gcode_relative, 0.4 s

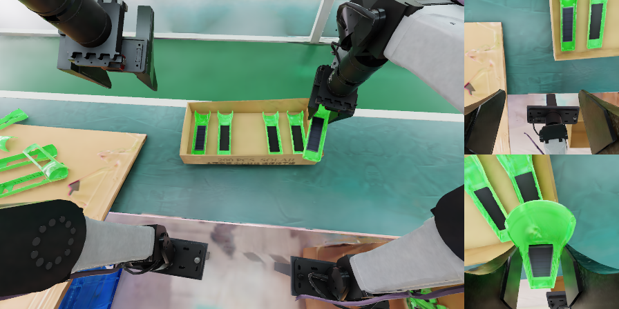R 365 -144 163, 32 0 -95, -15 -99 -5, 42. L 277 258 312, 44 1 -90, 3 -100 0, 87. Camera 23 28 549, 46 8 -88, 13 -99 -2

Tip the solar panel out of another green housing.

T1 G91 G1 X-1.5 Y-45.2 Z0.7 A-0.9 B-1.7 C-2.5 S0.0
